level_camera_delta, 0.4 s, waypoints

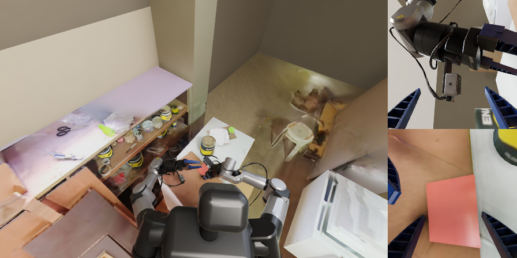R 131 1148 531, -33 87 36, 75 1 66, 88. L 64 1018 529, 99 -16 -2, 16 97 19, 97. Camera 1169, 2 77 63, 100 -3 0

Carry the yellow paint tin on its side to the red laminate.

R499449500500500500506 L500500500500500500502
